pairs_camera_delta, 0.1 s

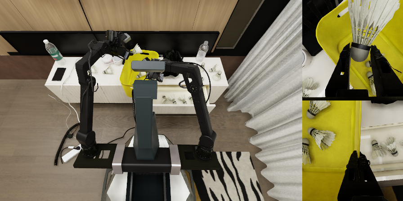R 26 -157 959, 4 -11 99, 99 16 -2, 3. L -133 -313 947, 56 -14 82, 67 65 -35, 28. Camera 950, 0 -48 -88

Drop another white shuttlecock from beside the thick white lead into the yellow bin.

R: grip=-3 | L: position x=-22 y=+0 z=+6 rotation rx=+0.1 ry=-0.8 rz=+0.7 grip=+26
